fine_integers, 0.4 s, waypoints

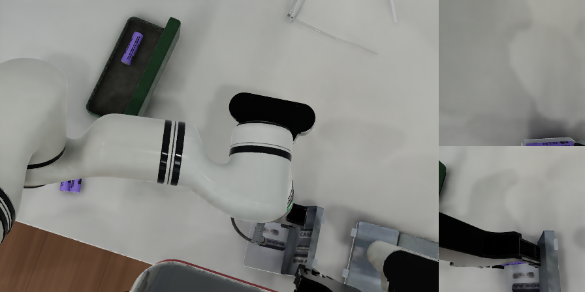R 180 -79 59, 32 46 -83, 6 -88 -46, 9. L 244 -16 39, 1 -10 -99, 5 -99 11, 49. Camera 96 16 1017, 22 6 -97, 28 -96 0
17980,-7928,5881,-26168,263,-4444,894,24443,-1617,3926,30355,732,104,4933

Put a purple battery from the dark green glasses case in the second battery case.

17950,-7868,5856,-26174,213,-4427,316,24161,-1890,2811,30350,732,74,5940
